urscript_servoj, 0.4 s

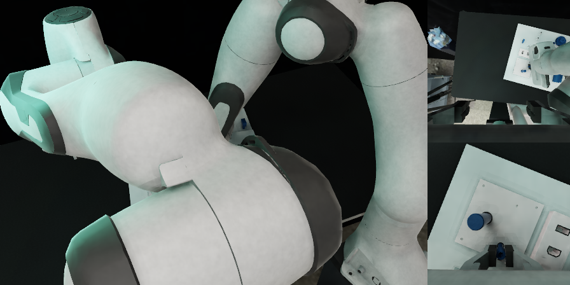R joints 27 31 8 -132 -12 162 -7, 412 61 35, 0 0 -100, 99 13 0, 11. L joints 1 -39 -1 -158 0 120 45, 332 249 330, 2 1 -100, 0 -100 -1, 78. Camera -301 328 961, 61 -32 -72, -46 -89 0
servoj([0.4794, 0.5354, 0.1343, -2.2958, -0.2115, 2.8234, -0.1145]) # right
rq_move(219) # right
servoj([0.0102, -0.6836, -0.0163, -2.7557, 0.0003, 2.0898, 0.7854]) # left
rq_move(0) # left

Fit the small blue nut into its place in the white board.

servoj([0.4826, 0.5383, 0.1324, -2.2936, -0.2150, 2.8241, -0.1126]) # right
rq_move(132) # right
